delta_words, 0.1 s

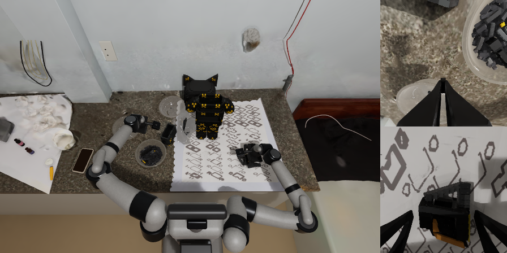R 332 1104 483, -21 98 -2, -10 0 99, 88. L -274 1036 635, -3 99 10, -11 9 -99, 5. Camera 1140, 0 84 54, 100 0 0

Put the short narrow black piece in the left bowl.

R up 23 near 1 tipaway 0 open 2 L left 39 down 6 away 11 tipaway 1 ccw 7 close 5
